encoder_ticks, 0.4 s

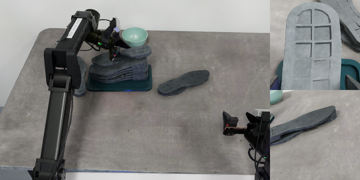R joints 5 0 0 -12 -12 15, 235 -255 116, 93 26 -26, 19 -94 -29, 88. L joints -6 146 143 -67 54 69, 528 108 134, 9 -81 -58, -100 -10 -2, 57. Camera -318 63 822, 68 1 -73, 2 -100 0
2107,2048,2048,1915,1912,2220,88,1974,3712,3673,1285,2659,2838,57

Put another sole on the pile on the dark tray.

2107,2048,2048,1915,1912,2220,88,1999,3728,3656,1281,2696,2881,17
